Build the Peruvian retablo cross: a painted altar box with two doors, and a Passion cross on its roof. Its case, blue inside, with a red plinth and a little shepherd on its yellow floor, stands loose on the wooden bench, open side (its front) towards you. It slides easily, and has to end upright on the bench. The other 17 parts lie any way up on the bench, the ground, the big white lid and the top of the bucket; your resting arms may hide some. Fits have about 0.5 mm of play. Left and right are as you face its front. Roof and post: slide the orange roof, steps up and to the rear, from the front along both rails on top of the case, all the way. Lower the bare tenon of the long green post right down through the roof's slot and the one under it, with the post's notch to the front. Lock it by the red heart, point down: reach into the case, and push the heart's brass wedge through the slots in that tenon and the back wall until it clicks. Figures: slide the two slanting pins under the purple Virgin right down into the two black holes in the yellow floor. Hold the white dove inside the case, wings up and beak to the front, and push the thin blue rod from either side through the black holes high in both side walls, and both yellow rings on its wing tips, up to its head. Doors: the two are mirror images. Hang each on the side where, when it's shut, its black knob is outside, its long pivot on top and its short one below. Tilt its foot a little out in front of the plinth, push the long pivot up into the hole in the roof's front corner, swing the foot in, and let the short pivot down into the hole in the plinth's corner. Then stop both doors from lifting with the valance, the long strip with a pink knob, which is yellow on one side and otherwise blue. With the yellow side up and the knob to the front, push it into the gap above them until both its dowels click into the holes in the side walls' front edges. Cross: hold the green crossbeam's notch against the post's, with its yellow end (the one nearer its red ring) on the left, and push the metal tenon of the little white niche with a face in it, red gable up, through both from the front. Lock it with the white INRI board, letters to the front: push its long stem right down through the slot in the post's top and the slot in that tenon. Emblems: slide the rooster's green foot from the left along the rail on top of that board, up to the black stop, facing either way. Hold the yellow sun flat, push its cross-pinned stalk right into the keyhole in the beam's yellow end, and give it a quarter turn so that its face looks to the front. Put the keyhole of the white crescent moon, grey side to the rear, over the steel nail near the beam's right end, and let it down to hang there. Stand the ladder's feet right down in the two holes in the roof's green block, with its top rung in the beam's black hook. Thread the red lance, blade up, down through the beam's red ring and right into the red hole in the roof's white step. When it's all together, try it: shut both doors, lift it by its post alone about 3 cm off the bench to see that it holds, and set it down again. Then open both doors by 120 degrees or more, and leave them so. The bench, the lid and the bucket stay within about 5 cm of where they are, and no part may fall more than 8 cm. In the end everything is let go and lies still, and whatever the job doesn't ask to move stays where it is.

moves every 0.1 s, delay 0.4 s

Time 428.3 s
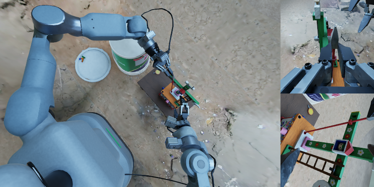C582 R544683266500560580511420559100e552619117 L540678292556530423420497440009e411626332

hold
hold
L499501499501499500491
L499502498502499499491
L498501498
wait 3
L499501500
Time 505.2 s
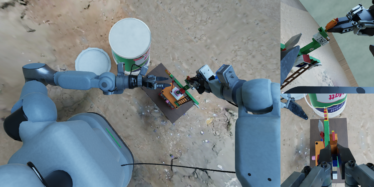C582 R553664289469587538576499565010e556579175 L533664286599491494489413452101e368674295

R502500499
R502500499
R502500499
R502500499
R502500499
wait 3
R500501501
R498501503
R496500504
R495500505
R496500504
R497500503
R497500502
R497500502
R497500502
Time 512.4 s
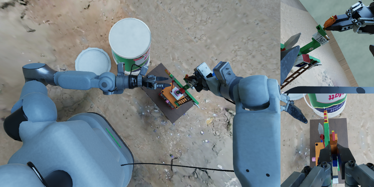C582 R551665291470588537577499564010e555577178 L533664286599491494489413452101e368674295

hold
hold
hold
hold
R500501499
R501502498500501500491
R501501498
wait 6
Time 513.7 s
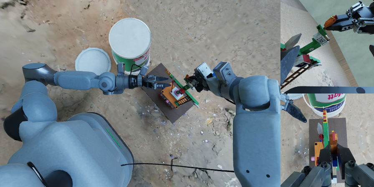C582 R552664291471588538577498564010e555576177 L533664286599491494489413452101e368674295

R500500499
R501500498
R502500498
R502499498
R502499498
R503499498e497494501
R502500498e497494501
R503500498
R502499499
R502499499
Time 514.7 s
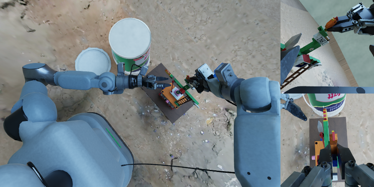C582 R553664290470588538577499564010e555576176 L533664286599491494489413452101e368674295

R502499498501500500491
R503499498
R502500499
hold
hold
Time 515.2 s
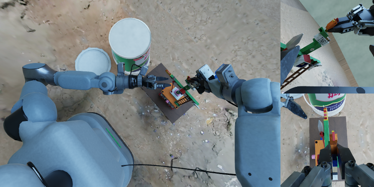C582 R554664289471588538577498563010e554575176 L533664286599491494489413452101e368674295

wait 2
R498500502
R496500504
R495500505
R494500506
R496500504
R498500502
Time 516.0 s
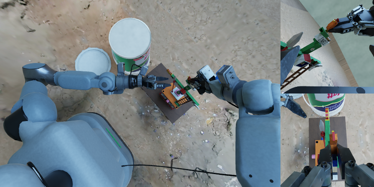C582 R554664289471588539577498563010e554575176 L533664286599491494489413452101e368674295

hold
hold
R501501502501502501491
R502501502502504501491
hold
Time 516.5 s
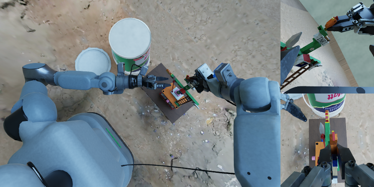C582 R552664290471588538577498564010e554575177 L533664286599491494489413452101e368674295

R498501499
hold
hold
hold
hold
hold
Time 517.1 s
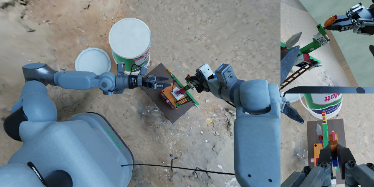C582 R553664291471587541579497561010e554576175 L533664286599491494489413452101e368674295

hold
R500499499
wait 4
R500500498500498500491
R500501497500497500491
R502501497
R503501498
R503501498
R503501498
R503501497
R504501497
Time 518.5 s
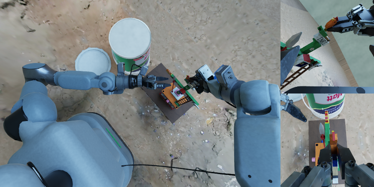C582 R553664290470587540578497563010e555576175 L533664286599491494489413452101e368674295

R503501497
R503501497
R504501496
R504501496
R502501497e498496500
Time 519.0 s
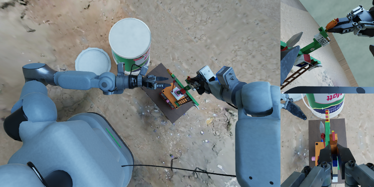C582 R553664289470586541578497563010e555576174 L533664286599491494489413452101e368674295

R501501498e498496501
hold
hold
hold
hold
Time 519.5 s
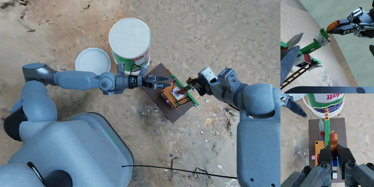C582 R554664288470586541578498563010e555575174 L533664286599491494489413452101e368674295

hold
R499501501
R498501503
R497500504
R496500504
R497500503
R498500502
R499500501
hold
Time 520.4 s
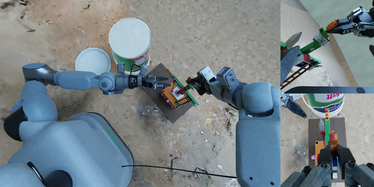C582 R554664289471587540578497563010e554575175 L533664286599491494489413452101e368674295

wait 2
R500499500
R501499500
R502499499499500499491
R503499499
R504499498
R505499498499501498491
R504499498
R502499499
R502499499
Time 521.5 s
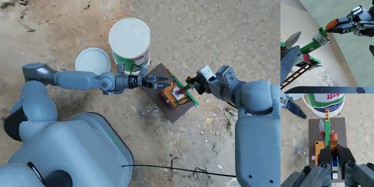C582 R554664289471587539578498563010e554574175 L533664286599491494489413452101e368674295

R502499499
R502499499
hold
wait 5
R499500502
R497500504
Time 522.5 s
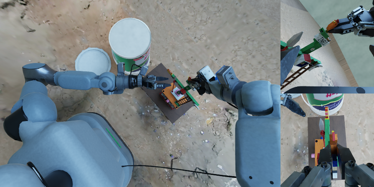C582 R555664288472588539578497562010e553574175 L533664286599491494489413452101e368674295

R495500505
R494501505
R495501504
R496501502
R497501501
R497501501
R497501501
R498500501
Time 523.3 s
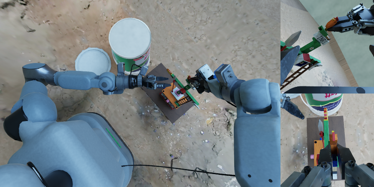C582 R554664290473588539578496562010e553574176 L533664286599491494489413452101e368674295

hold
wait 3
R499500501 L497494508506505500460
R499500502 L494488516512510500460
R499500502500502501491 L494485526516511499460
R500500502500503502491 L495486525516511499467
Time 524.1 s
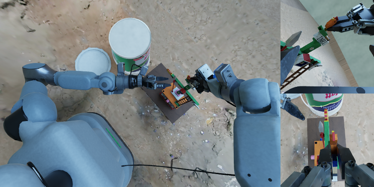C582 R553664290473588539578497562010e553574177 L533664286599491494489413452101e368672297

L497489524516510500479
L498489522515511500489
Re496494503 L499490520515511500500
Re495493503 L500492520515510500500
R502500500 L502496515515511500500
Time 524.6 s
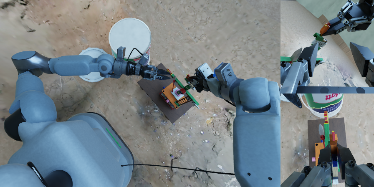C582 R553664291472587539580498561010e553574177 L530658294595495470476427435041e368661306

L504498512515511500500
L508499509514511499500
L510500506514512499500
L512503504514512500500
L513504502514511499500e532490516
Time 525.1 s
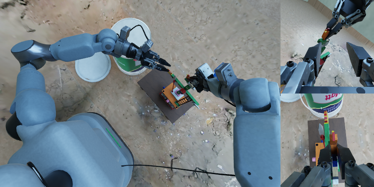C582 R553664291472587540580499560010e552572178 L530655300587505452462446425039e374656314

L516507498514511499500e533488516
L517511495514512500500
Re496495503 L520512492514512500500
Re496494503 L521513491514512500500
R502501499 L520513489513511500500
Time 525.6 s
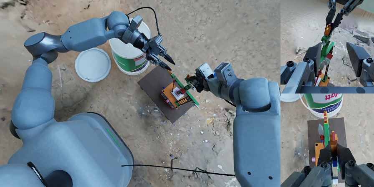C582 R553664291472587540580498560010e552572178 L535657301575520437445467424039e390654321

L519512491511509500500
L515510492509508500500
L512508493507506500500
L510507494505505500500
L507506494504504500500
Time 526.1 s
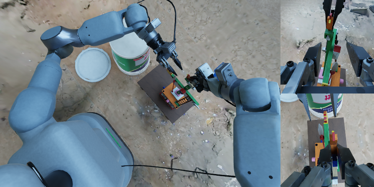C582 R553664291472587540580498560010e551571179 L545664296560538430428488432039e409651325

L506505495503503500500e509492502
L505504496503503500500e508492502
L506505497504503500500
L506504495503503500500
L505503495503503500500
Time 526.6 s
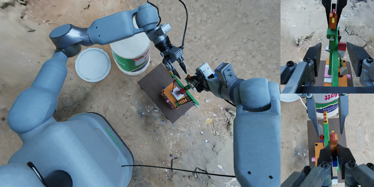C582 R553664291472587540580498560010e551571179 L550668293554545429422494437039e418648326

L503502497
L502501498
L501501498
L500501498
L500501498
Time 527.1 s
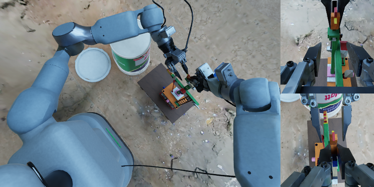C582 R553664291472587540580498560010e551571179 L552669292551549429420498440039e422646326

L500501498
L500501498
L500500498
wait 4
L504503494
L507505489499501500500
L510508485
L511510487
L507507493
L505506494
L507506495
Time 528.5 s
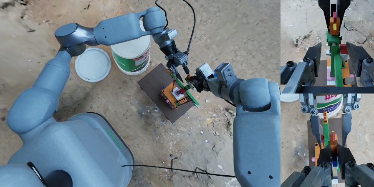C582 R553664291472587540580498560010e551571179 L554670288550548428419497441039e424647326

L506506493
L505505495
L504505497
L504505496
L504505496
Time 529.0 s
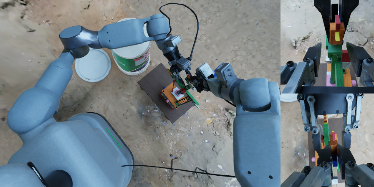C582 R553664291472587540580498560010e551571179 L558674283550548428419497442039e427649324

L505505496
L504504498
L502502500
L501501502
L501501502
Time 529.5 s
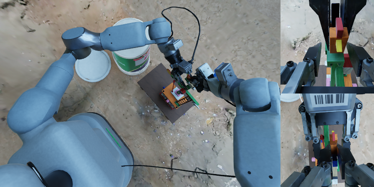C582 R553664291472587540580498560010e551571179 L560675281550548428419497442039e429650324

L500501502
L500501502
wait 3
L500501501500500500462
L500501502500500499462
L500501502500500499474
L500501501500500500480
L500500501500500500480
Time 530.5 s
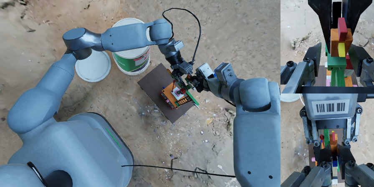C582 R553664291472587540580498560010e551571179 L560676280550548428419497441026e429650323

L500500501500500500480
R499499499
R499499498502499500491
R500499497
R501499497
R500499498
R501500497
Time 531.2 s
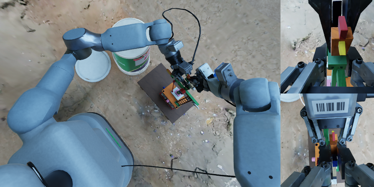C582 R553664291472587541580497560010e551571178 L560676280550548428419498442021e429650323

R501500497
R501499497
R501499497
R501499497
R502500496
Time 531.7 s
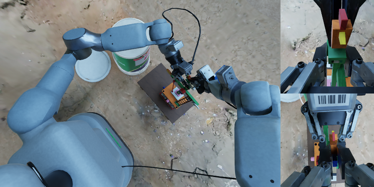C582 R554664290472587541579497561010e552571176 L560676281550548428419498442021e429650323

R502500495
R503499495
R503499495
R503499495
R503499495
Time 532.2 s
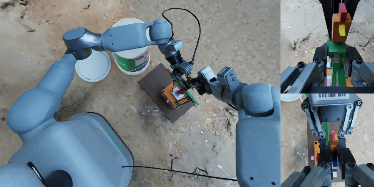C582 R555664288472587541579497561010e552571175 L560676281550548428419498442021e429650323

R503499495
R503499495
R502499496
R501500497
R501500497
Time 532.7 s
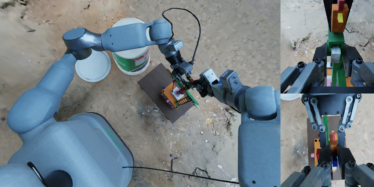C582 R557664286472587541579497561010e552571174 L560676281550548428419498442021e429650323

R501499497
R501499497
R501500497
R501500497
R501500497
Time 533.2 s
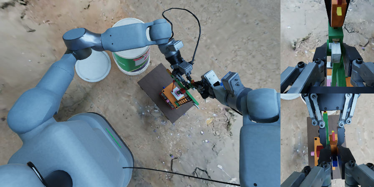C582 R558664285472587541579497561010e552571173 L560676281550548428419498442021e429650323

R500500500
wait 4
R500500499500500500516
R500500499500500500516
R500500500500500500513
hold
hold
hold
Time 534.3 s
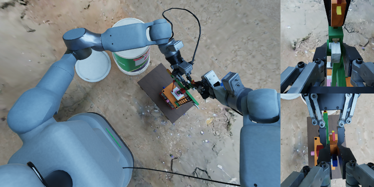C582 R558664285472587541579497561016e552571172 L560676281550548428419498442021e429650323

hold
R502492496
R505484493
R507474489502501500500
R506470487503501499500
R498465482506502498500
R491462478509503498500e496498446
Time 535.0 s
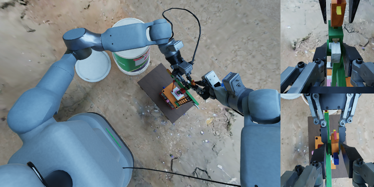C582 R558663284471587541579497561024e552571170 L560676281550548428419498442021e429650323

R484467474512505499500e496509431
R478474474515506500500
R474495473515507502500
R475511474515509502500
R477526477511509503500
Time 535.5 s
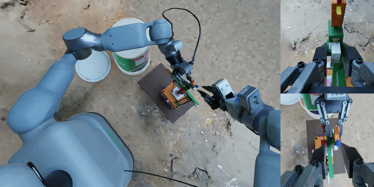C582 R559644274478581554583487554024e549571149 L560676281550548428419498442021e429650323

R479531482508507504500
R484530486507506503500
R487532489506506503500
R487534490505506504500
R488536490505507504500
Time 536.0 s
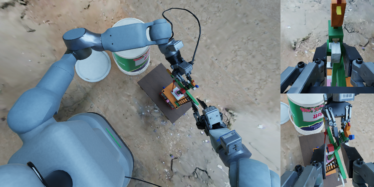C582 R552647263486566574591478537024e546585120 L560676281550548428419498442021e429650323

R490523493503504502500
R490524494502503503500e496520490
R494528494504506502500e495523489
R491537491504507504500
R490524494502503503500
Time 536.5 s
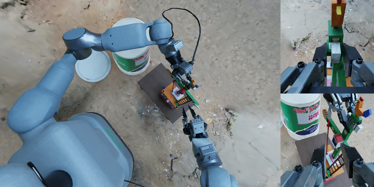C582 R547665257493558581595480523024e543601108 L560676281550548428419498442021e429650323

R492525494501504503500
R495528496503506502500
R490538492502506503500
R492526494501504503500
R492526494501504503500e503507503
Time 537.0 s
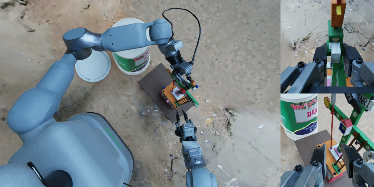C582 R546677255500553585597481512024e542608105 L560676281550548428419498442021e429650323

R495530495503506502500e507507508
R492538492502506504500
R494526494500504503500
R496527494500504502500
R496530495502506502500
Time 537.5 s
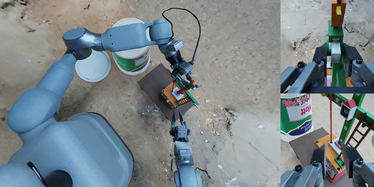C582 R544690253507549587599483502024e543610106 L560676281550548428419498442021e429650323

R494540491500507503500
R494527494500504502500
R495527494500504502500e508516512
R497531495501506502500e510522517
R495536493501507503500
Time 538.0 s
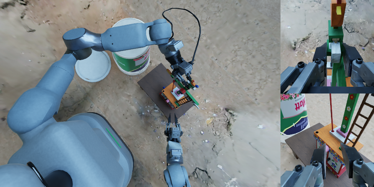C582 R543707250515546587599487490024e551613116 L560676281550548428419498442021e429650323

R496525495500504502500
R496522495500503502500
R499518498501504501500
R497519496500504501500
R498514498500503501500
